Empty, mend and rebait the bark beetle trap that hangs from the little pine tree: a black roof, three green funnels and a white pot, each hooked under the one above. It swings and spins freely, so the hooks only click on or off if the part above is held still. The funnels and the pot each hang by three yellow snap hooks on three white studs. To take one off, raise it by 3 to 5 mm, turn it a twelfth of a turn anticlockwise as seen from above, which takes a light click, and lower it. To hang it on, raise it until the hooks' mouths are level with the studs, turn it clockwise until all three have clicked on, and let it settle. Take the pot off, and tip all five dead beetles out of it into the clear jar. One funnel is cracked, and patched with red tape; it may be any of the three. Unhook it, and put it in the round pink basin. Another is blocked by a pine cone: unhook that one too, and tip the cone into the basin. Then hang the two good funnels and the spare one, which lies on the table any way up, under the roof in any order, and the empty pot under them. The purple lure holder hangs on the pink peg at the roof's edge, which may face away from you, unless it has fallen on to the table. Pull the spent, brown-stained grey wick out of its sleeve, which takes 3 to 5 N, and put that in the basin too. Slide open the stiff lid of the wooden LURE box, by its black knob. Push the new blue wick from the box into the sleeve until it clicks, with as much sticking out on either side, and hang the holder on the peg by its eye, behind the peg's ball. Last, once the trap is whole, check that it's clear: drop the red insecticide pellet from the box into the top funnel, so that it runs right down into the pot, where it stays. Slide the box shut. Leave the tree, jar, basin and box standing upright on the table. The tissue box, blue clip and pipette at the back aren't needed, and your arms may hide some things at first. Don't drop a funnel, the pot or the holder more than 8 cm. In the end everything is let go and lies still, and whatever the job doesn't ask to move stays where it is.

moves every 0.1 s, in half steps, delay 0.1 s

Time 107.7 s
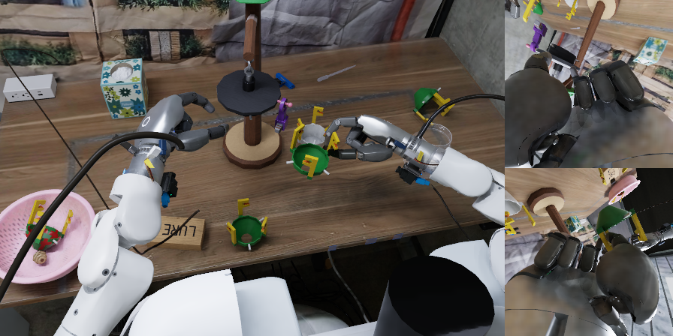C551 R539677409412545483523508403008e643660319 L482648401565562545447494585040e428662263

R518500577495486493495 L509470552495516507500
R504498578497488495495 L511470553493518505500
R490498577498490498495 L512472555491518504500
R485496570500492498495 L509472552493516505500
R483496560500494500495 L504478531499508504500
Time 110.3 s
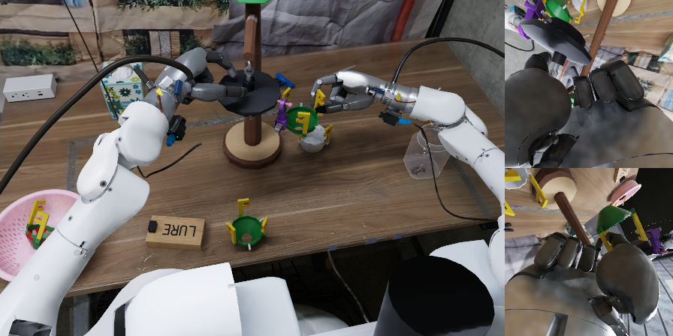C551 R534678440419548467539502408008e622664354 L491643418567569527464499593040e416657295

L517504507
L515506507
L515504505
L513504505
L512502502
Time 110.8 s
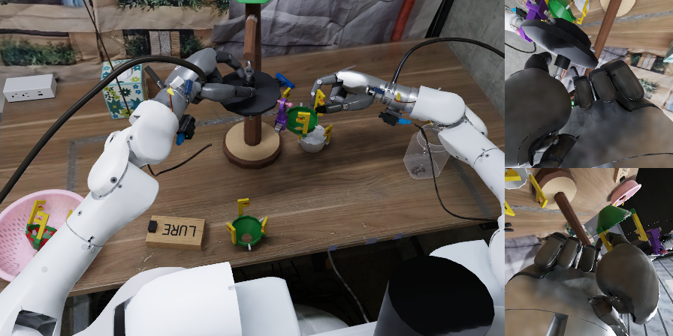C551 R534678440419548467539502408008e622664354 L495644420567569527464499593040e416657299

L512502502
L508500499
L504498499
L502498498500500498470
L502498498500500498470
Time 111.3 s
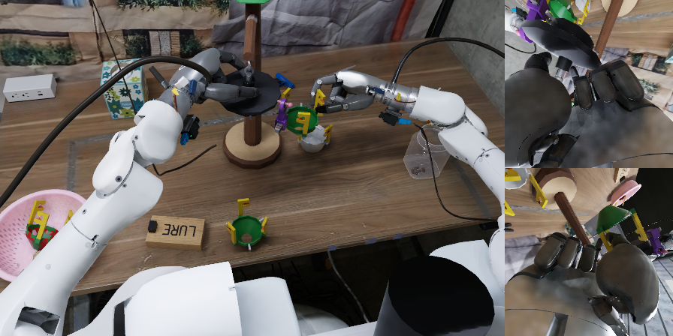C551 R534678440419548467539502408008e622664354 L496645420567569527464499593032e417658300

L502498498500500500488
L502498498500500500493
L502498498500500500493
L502498498500500500493
hold
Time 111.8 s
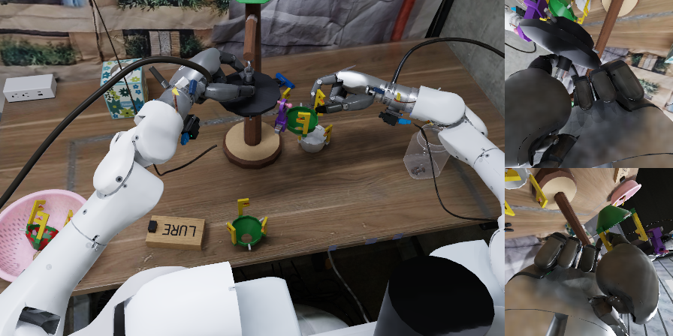C551 R534678440419548467539502408008e622664354 L497645420568569527464499593022e417658300

hold
hold
hold
L502500498502516500490
L502500500502532500490
L496500501500536500490
